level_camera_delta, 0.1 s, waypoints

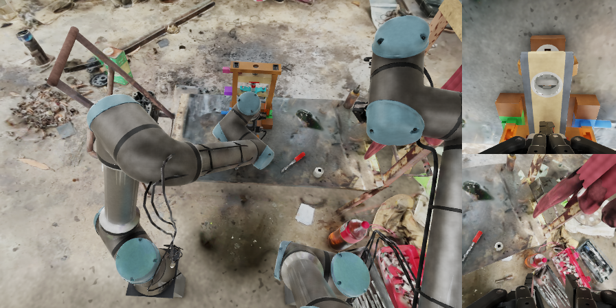R 400 516 419, 42 90 13, 84 -32 -44, 41. L 111 879 755, 12 84 52, -99 8 11, 2. Camera 1015, 2 84 54, 100 -2 0

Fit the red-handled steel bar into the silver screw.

R501500500500499500501 L495485480499500500535
